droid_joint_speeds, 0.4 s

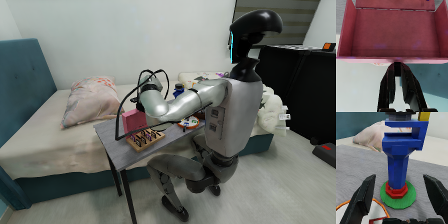R joints -38 -67 82 -22 45 -26 -43, 299 -59 188, 90 43 -4, 43 -90 0, 75. L joints -3 74 16 -26 59 -52 -51, 282 260 256, 69 9 -72, -11 99 1, 10. Camera -272 501 563, 70 -51 -49, -59 -81 0

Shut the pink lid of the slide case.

[0.00, 0.00, 0.00, 0.00, 0.00, 0.00, 0.00, 0.04, 0.25, 0.01, 0.18, -0.11, -0.17, -0.05, -0.09, 0.91]
